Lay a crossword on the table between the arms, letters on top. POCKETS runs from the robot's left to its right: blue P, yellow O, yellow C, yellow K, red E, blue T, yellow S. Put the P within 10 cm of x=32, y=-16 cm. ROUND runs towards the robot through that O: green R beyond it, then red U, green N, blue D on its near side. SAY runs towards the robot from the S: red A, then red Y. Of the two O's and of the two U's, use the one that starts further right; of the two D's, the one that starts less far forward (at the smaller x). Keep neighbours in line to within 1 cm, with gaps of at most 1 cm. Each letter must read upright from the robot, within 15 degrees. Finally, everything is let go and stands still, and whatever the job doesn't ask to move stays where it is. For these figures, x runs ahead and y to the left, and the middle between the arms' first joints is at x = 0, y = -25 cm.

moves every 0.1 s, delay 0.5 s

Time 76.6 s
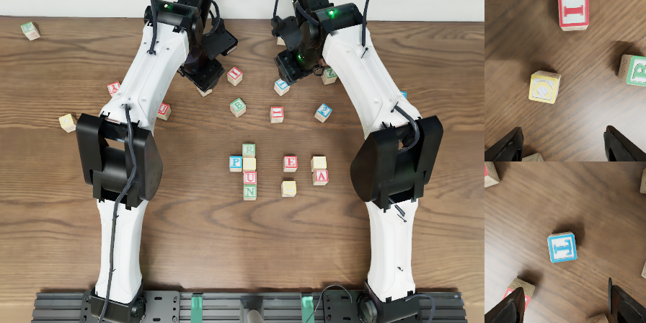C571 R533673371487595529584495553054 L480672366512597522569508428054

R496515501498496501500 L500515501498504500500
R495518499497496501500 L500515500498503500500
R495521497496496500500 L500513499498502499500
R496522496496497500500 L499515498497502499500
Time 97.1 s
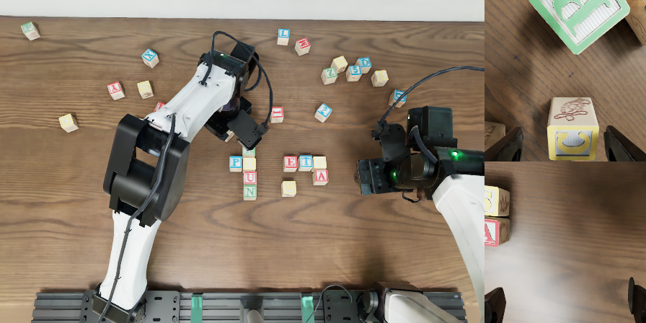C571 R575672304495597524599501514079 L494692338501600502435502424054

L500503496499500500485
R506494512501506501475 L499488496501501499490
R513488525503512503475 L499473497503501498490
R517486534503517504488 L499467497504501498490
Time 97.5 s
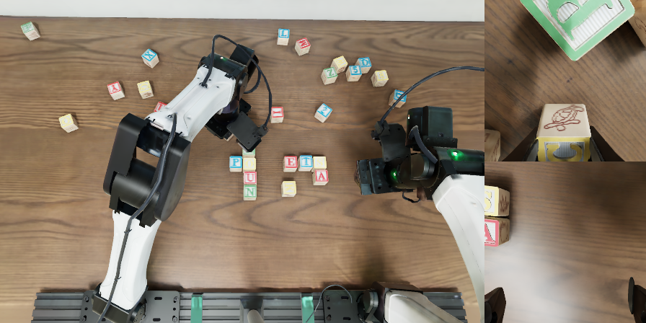C571 R575672304495597524599501514079 L494692338500600502435502424030

R518484538504520504500 L500462499506500497490
R519488536502522504500 L502453505509500496490
R521491535500525504500 L504448509510499495490
R522491536500527505500 L509449504508497495490
R521491537501528505500 L516449500508494495490
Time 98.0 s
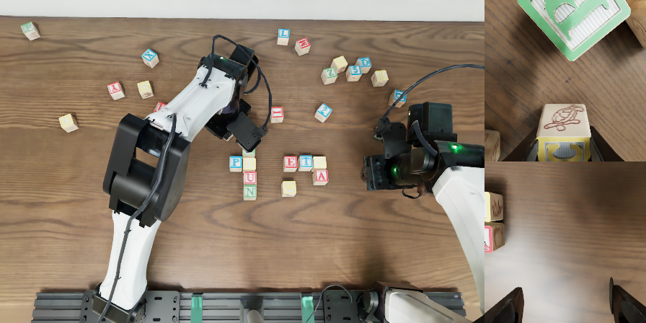C571 R578672308496597522600503506055 L494691338501600502435502424030

R521491537501528505500 L518450495507490494490
R521491537501528504500 L519452493506486494490
R522492537500529504500 L522455490505484494490
R523492537501529504500 L523459488505483494490
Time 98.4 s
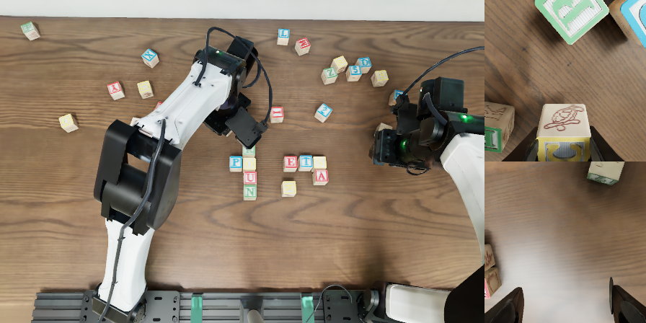C571 R583672319497598521598507483055 L494683338503600506435506424030

R523492537501529504500 L524463486504482493490
R523492536501529504500 L524466484504482493490
R523492536501529504500 L521475481503481495490
R523493536501529503500 L517484476501481498490
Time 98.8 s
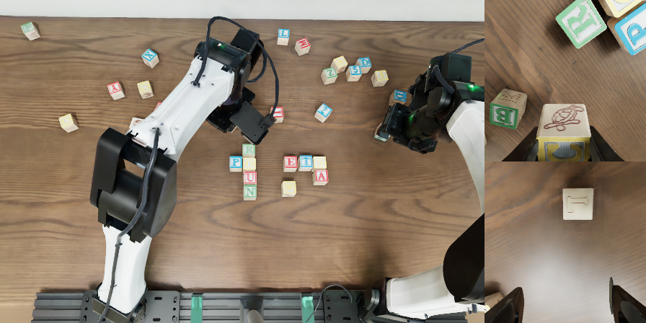C571 R588672329498598519589510457055 L497675336503600508443508418030

R524493536501529503500 L518489475500481497490
R524493536501529503500 L519491478501481497490
R524495535501530503500 L520490480502481496490
R524496535502530502500 L520488481503481495490
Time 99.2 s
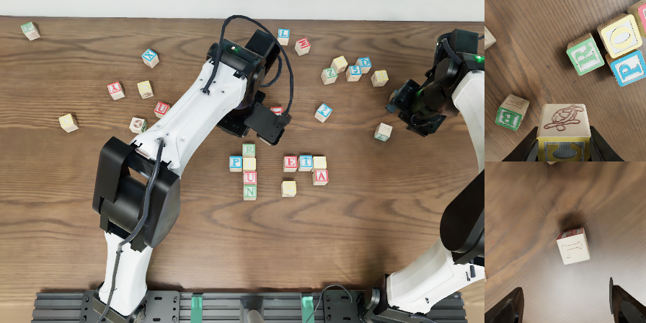C571 R594673340499598518573513433055 L504670331505599509456510411030

R526498534503530502500 L519490481503481496490
R528500534503530502500 L518493482503481496490
R524509526503528502500 L516497484503481496490
R518518519502525501500 L513499487503482496490
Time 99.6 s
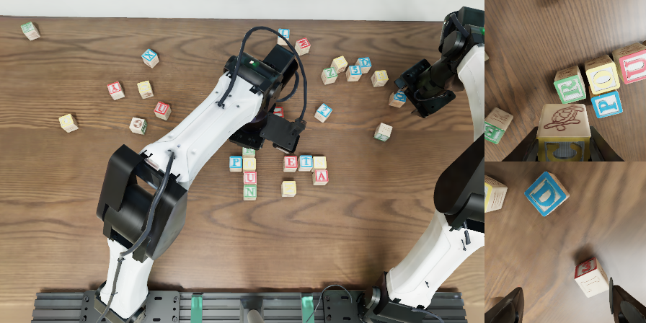C571 R600673351500599516552514415055 L510672324504600507470508405030

R503522508499516501500 L508496492503486497490
R495519506499508500500 L504492496503490498490
R491515502498503500500 L502489499504494498490
R492511498497510501500 L499494500503496499490
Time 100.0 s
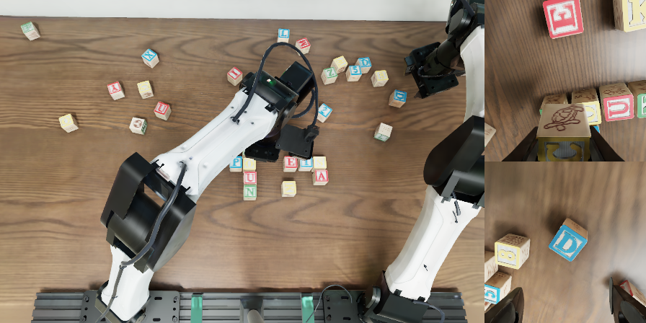C571 R606675362502599517525516405055 L517675318505600507486508401030

R494507500498517502500 L497497500502496500490
R497506500499521502500 L496498501501497500490
R499505500499520502500 L497499502501497500490
R499503500500519502500 L497502501501497500490
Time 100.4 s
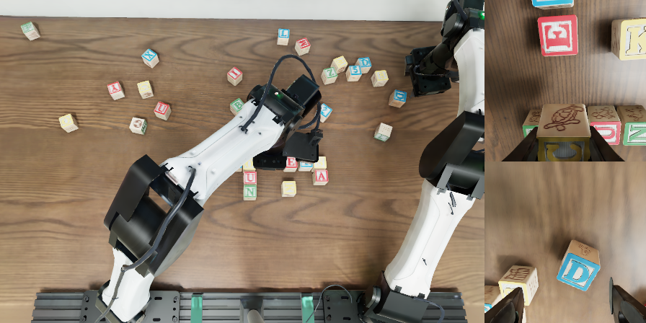C571 R607682364502599515512515402055 L519678316506600508496508400030

R499503500500518502500 L496504502500497500490
R499503500500517502500 L494506501499496501490
R499502499499517502500 L495506502499496501490
R499502499499512501500 L496506501499497501490
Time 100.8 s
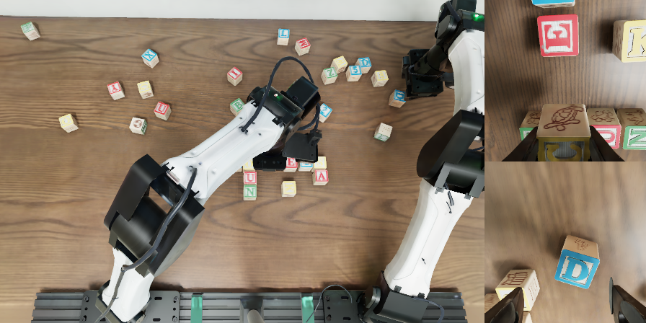C571 R606683364502599514495514401055 L519679316505600507497508400030

R499502500499507500500 L497506500
R499502500499503500500 L498504499
R499502500 L498503499
R499502500 L498503499
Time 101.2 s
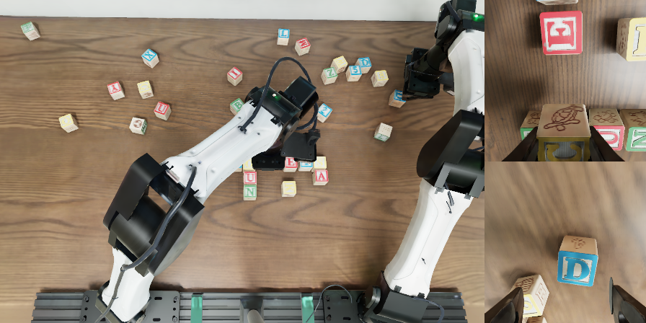C571 R605683364502599514478514404055 L518680317505600507498508400030

R499502501 L498502499
R499502501 L498502499
R499502501 L498502499
L499502499
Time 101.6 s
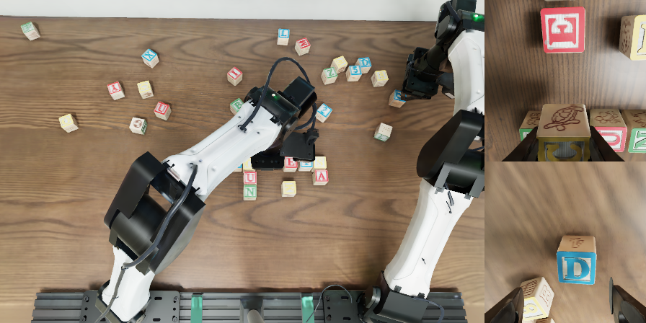C571 R605683364502599514472514405055 L518681317505600507498507400030

L499502499
L499502499
L499502500
L499502499
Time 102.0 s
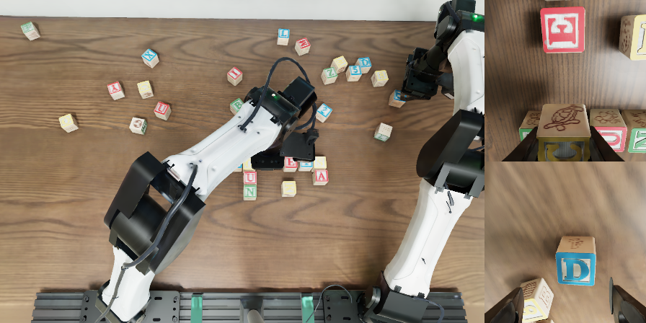C571 R605684364502599514472514405055 L518681317505600507498507400030

R500499502 L499502499
R500497502 L499502499
R500497502 L499502499
R500497502 L499502500
R500498501 L499502500
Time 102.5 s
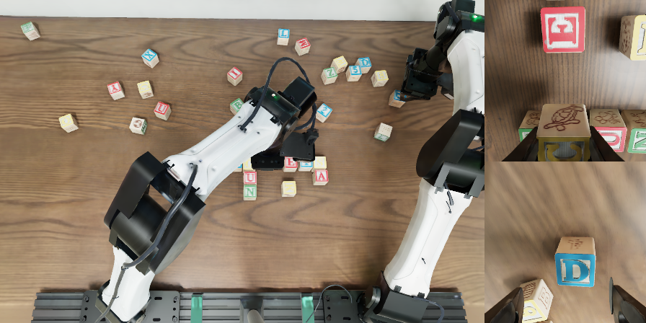C571 R605684364502599513472513405055 L517681317505600507499507400030

hold
hold
hold
hold
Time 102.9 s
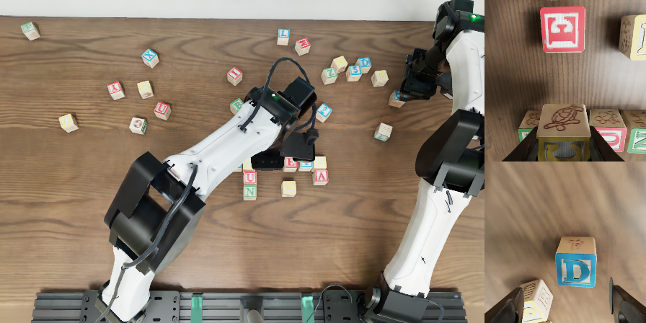C571 R605684364502599513472513405055 L517681317505600507499507400030

hold
hold
hold
R500502499 L498509500499499502490
R500505498 L498519501498499504490
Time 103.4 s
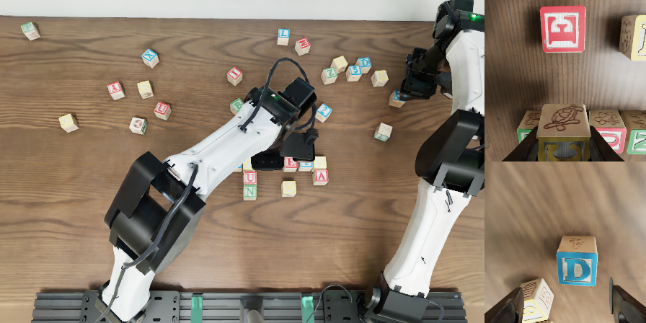C571 R605684364502599513472514405055 L517681317505600507500507400030

R500508497 L496525501497499505490
R500509496498500500500 L496524502498499505490
R500506497 L497515502499500504490
R500507498 L497509502
R500510497 L498506502
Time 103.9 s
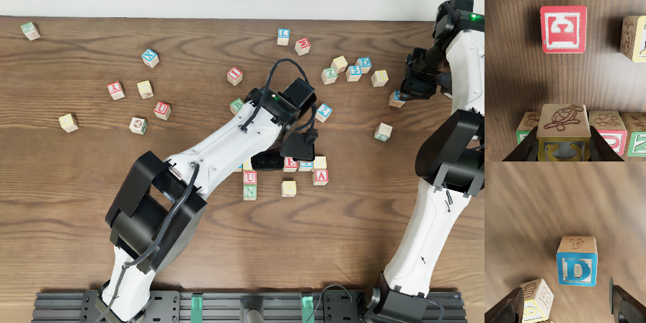C571 R605685364502599513472513405055 L517683317504600506501506400030

R499510496 L498506502500500502490
R499514497499499500500 L496507500499500503490
R500517498 L496508500499500503490
R500515498 L496507500499500503490
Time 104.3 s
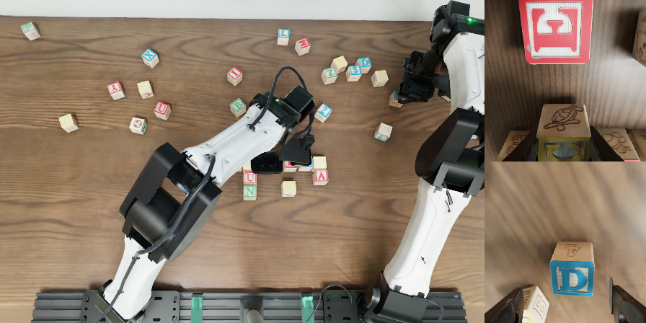C571 R605687363503599512472512405055 L517691316499600502501502400030

R499513496 L496511499499500504490
R499508497499499499471 L497504501500500502514
R500504498500499499471 L498498502501500501511
R500502498500500500475 L498498502501500501522
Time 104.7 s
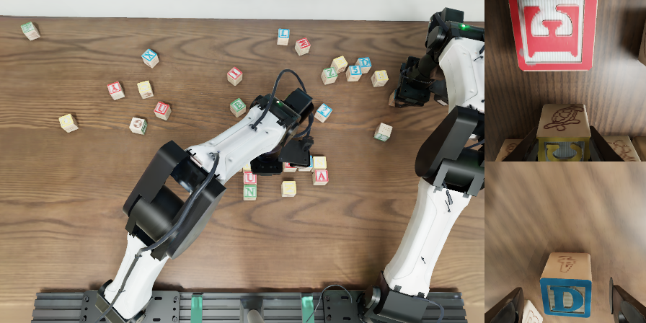C571 R605692363503599512472512405055 L517692316499600501501501400030

R500502498500500500484 L499496502501500501514
R500502498500500500484 L499496502501500501507
R500502498500499500485 L499496502
R500502498 L499496502
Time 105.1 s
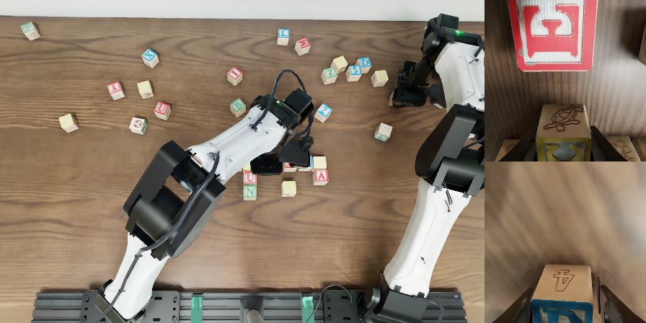C571 R605695363503599511472512405031 L516693316498600501501501400040

R500502498 L499496502
R500480500503499500490 L500475502504500497500
R500457502506499499490 L502453502507500494500
R499437505509497499490 L501433509510496492500
